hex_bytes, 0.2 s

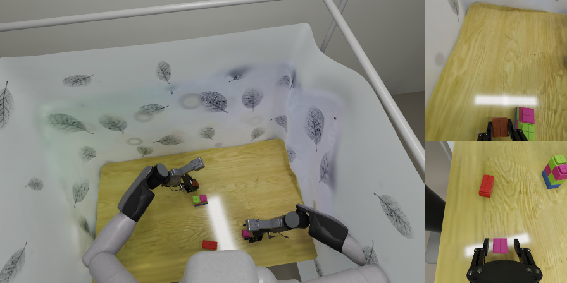R 123 1173 194, -64 76 -4, -6 0 100, 49. L -111 1136 401, 47 86 17, 35 -1 -94, 31. Camera 1225, -2 88 48, 100 2 0

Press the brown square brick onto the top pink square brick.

8008008008008008004877B49E177D76F801907FFF
